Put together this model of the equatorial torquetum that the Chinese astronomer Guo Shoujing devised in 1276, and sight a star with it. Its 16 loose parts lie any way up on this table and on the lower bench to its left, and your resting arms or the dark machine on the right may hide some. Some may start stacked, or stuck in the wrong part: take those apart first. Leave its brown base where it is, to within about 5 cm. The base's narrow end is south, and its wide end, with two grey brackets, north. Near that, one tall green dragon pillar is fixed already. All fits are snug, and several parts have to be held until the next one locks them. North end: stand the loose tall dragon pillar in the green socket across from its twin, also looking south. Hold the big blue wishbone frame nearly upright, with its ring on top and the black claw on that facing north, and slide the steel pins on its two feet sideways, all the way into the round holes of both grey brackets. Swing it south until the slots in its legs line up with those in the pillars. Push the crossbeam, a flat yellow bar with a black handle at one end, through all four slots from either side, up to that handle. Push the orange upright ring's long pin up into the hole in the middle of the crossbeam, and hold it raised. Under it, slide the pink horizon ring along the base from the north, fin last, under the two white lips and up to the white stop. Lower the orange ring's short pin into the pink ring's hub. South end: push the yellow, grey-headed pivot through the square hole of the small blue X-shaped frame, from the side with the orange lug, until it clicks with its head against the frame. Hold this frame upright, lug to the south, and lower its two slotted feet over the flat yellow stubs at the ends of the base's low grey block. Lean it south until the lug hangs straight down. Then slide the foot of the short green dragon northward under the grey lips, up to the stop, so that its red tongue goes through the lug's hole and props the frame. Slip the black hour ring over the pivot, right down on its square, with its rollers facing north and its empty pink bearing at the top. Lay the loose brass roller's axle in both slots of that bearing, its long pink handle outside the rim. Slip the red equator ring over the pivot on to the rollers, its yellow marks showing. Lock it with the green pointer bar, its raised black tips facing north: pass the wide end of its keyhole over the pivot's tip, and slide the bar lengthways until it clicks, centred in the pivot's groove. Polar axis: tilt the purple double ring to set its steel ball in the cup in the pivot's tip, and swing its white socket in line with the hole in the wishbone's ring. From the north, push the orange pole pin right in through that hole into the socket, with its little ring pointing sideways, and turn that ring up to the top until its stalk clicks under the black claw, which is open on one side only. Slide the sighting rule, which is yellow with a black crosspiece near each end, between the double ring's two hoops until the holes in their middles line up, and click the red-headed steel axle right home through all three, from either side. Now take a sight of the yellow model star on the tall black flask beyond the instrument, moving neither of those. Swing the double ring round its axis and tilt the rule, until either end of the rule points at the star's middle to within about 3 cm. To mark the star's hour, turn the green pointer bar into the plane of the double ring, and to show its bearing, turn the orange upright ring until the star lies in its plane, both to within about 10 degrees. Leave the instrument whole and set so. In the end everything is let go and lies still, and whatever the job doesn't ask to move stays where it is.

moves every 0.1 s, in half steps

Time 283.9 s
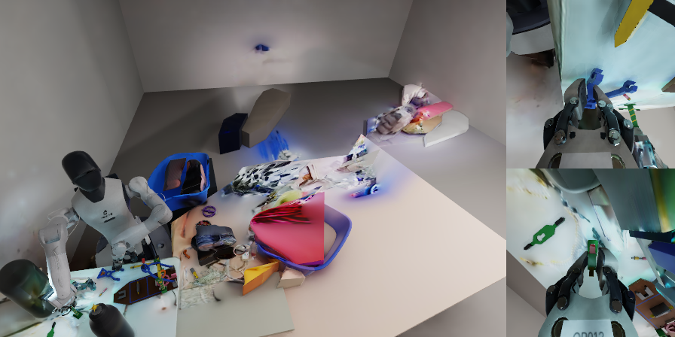C538 R240877410461591516540501591015e236779458 L270899473472594483548499412010e353817528

R500500500500502500486 L502500501500500500490
R500500500500502500486
R500500500500500500486
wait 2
L500476500
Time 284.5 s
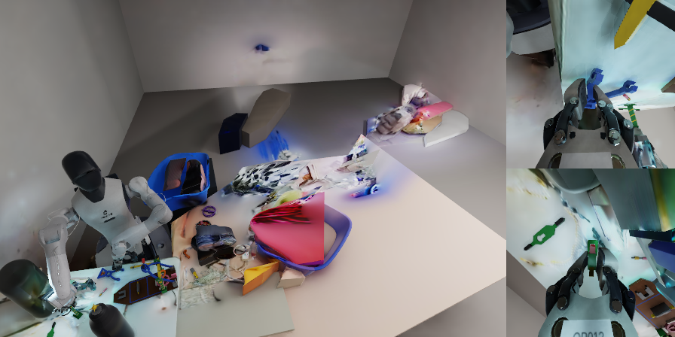C538 R240877410461591516541501591015e236779458 L271899473472595484548499412010e353816528

L500454500
L501462494
R500486500 L501466494e508516514
R500474500 L501462498e508522517
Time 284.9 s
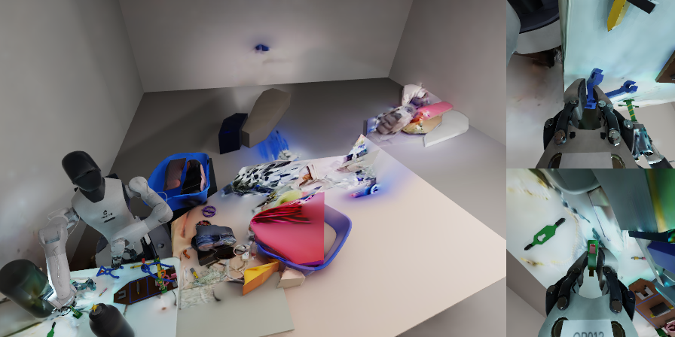C538 R240875410461591516541501591015e236779458 L271892473473595484547498412010e354815529

R500466500e505484515 L494472499
R500472500e508486514 L497490498
R497476498
R497484498 Le500528512
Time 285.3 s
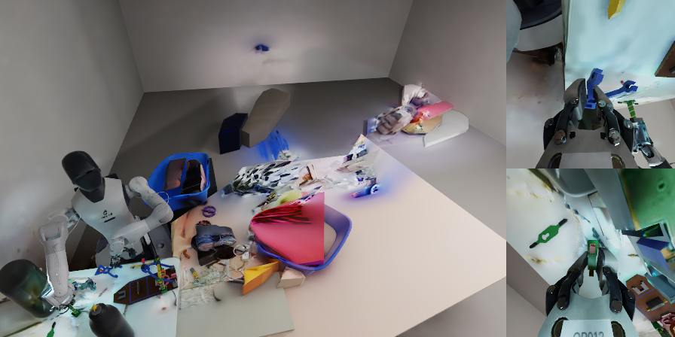C538 R240871410462591517541501591015e236776460 L271889473472595483547498412010e355817530

R498486499 Le501536514
R498484499
R500482500
R500482500
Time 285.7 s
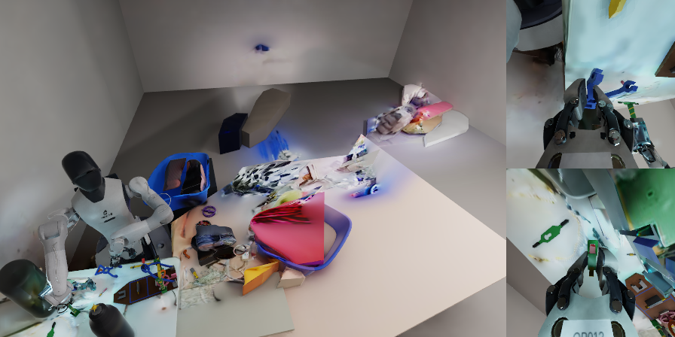C538 R240868410461591516541501591015e236775461 L270889473472594483547499412010e354822532

R500486500 Le499520509
R500494500 Le499520509
hold
hold
